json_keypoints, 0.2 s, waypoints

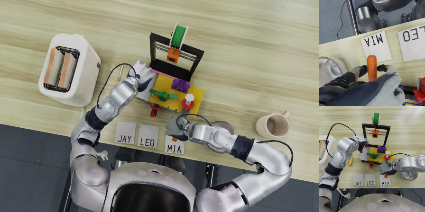R 171 -57 90, -23 -21 -95, 19 95 -26, 16, tips -6 81 132, -3 111 131, -11 81 86, -26 81 86, -39 85 77. L 319 88 153, -2 2 -100, 90 -44 -3, 42, tips 0 70 136, 0 126 135, 12 82 88, 27 82 88, 40 86 80. Camera 132 14 819, 17 1 -98, 19 -98 2
{"right": {"points": [198.6, -31.1, 203.7, 167.9, -73.8, 94.4, 174.8, -39.6, 85.0], "thumb": [-5.6, 81.2, 131.6], "index": [-2.8, 110.9, 131.2], "middle": [-11.5, 80.6, 86.4], "ring": [-26.4, 81.4, 85.8], "little": [-39.3, 84.8, 76.7]}, "left": {"points": [321.3, 85.5, 273.2, 346.5, 74.4, 152.4, 291.3, 101.7, 154.0], "thumb": [0.3, 69.6, 135.5], "index": [-0.4, 125.9, 135.0], "middle": [11.7, 81.8, 88.1], "ring": [26.8, 82.0, 88.2], "little": [40.1, 85.9, 79.5]}}

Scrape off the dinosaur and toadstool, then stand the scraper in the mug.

{"right": {"points": [191.7, -30.9, 200.4, 162.0, -67.1, 89.5, 165.7, -48.2, 84.1], "thumb": [-5.4, 80.3, 132.0], "index": [-2.7, 111.0, 131.2]}, "left": {"points": [329.0, 38.3, 271.4, 349.3, 42.8, 150.3, 300.4, 62.2, 154.4], "thumb": [1.1, 72.3, 134.8], "index": [0.4, 122.5, 134.7]}}
